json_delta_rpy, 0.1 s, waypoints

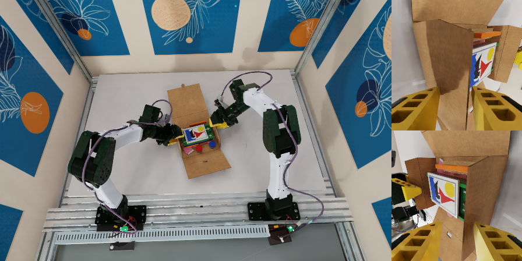R 360 -89 91, -17 68 -71, 18 -69 -70, 36. L 316 78 64, 17 -69 -71, 19 -68 71, 36. Camera -170 -9 956, 50 1 -86, -2 -100 -2

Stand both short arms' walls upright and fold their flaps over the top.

{"right": {"position": {"x": -4.6, "y": 15.8, "z": 0.3}, "rotation": {"roll": -0.3, "pitch": -0.1, "yaw": 0.1}, "grip": 0.38}, "left": {"rotation": {"roll": -0.2, "pitch": -0.2, "yaw": 0.0}}}
